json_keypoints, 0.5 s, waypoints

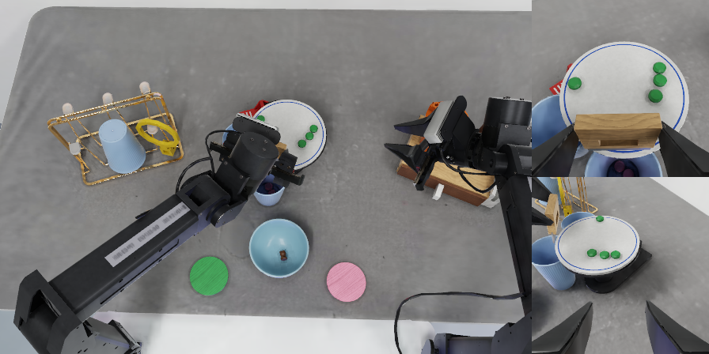R 375 -202 229, 42 76 -50, 87 -49 0, 39. L 368 24 194, 70 -28 -65, -38 -92 -1, 58. Camera -2 2 976, 37 3 -93, 2 -100 -2
{"right": {"points": [324.1, -293.1, 288.9, 348.9, -188.0, 228.9, 400.3, -216.8, 228.6]}, "left": {"points": [284.1, 57.7, 272.2, 353.7, -12.3, 193.6, 383.3, 59.5, 194.2]}}

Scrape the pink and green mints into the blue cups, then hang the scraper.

{"right": {"points": [324.2, -293.0, 289.2, 348.4, -187.7, 228.9, 400.8, -217.0, 228.7]}, "left": {"points": [313.0, 57.6, 273.9, 365.6, -18.9, 195.9, 391.0, 7.0, 196.0]}}
